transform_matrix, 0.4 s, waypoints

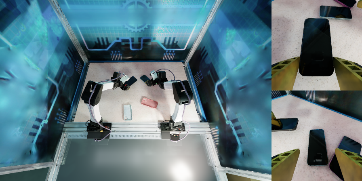R 452 -143 68, 62 53 -58, 65 -76 0, 85. L 406 97 46, 42 -50 -75, -73 -69 5, 74. Camera -191 -5 972, 50 1 -87, 0 -100 -1
right matrix: 0.446 0.647 0.619 0.452 0.375 -0.763 0.527 -0.143 0.813 -0.003 -0.583 0.068; gripper: 0.085
left matrix: 0.543 -0.725 0.424 0.406 -0.525 -0.687 -0.503 0.097 0.656 0.050 -0.753 0.046; gripper: 0.074

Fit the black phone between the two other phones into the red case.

right matrix: 0.459 0.654 0.602 0.451 0.380 -0.757 0.532 -0.144 0.803 -0.015 -0.596 0.061
left matrix: 0.632 -0.438 0.639 0.443 -0.303 -0.899 -0.316 0.097 0.713 0.006 -0.701 0.075; gripper: 0.033
